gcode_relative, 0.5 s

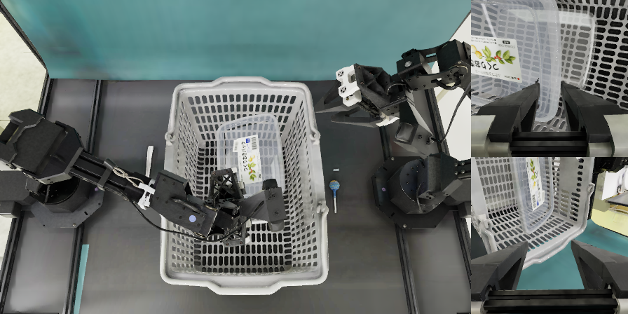R 27 -166 407, -1 70 -72, -2 72 70, 43. L -79 -6 206, 40 -29 -87, -91 -18 -37, 22. Camera -313 3 992, 40 1 -92, 0 -100 -1

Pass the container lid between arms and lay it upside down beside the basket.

T1 G91 G1 X3.3 Y36.5 Z8.8 A5.5 B-0.8 C-0.1 S44.4
T2 G91 G1 X9.0 Y9.7 Z69.8 A-12.9 B-2.7 C0.1 S0.0
